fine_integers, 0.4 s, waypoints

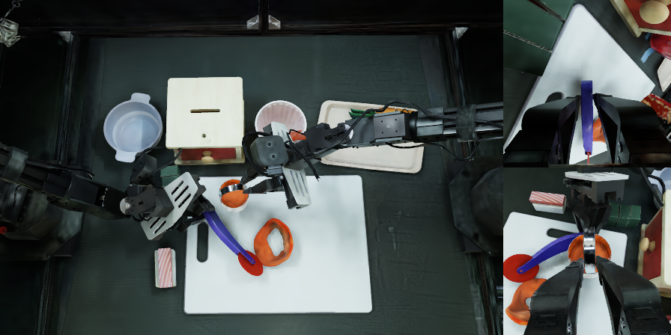R 12 38 143, -21 77 -61, 96 26 0, 12. L -10 117 42, 19 -58 -79, 49 -64 58, 12. Camera -238 29 991, 32 0 -95, -1 -100 0
1163,3804,14288,-14088,-18433,-6948,1168,-1009,11736,4189,23826,7199,153,1217

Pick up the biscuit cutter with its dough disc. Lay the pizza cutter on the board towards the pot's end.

1159,3803,14598,-14080,-18354,-7005,0,-1228,12678,3282,24202,6871,262,2755
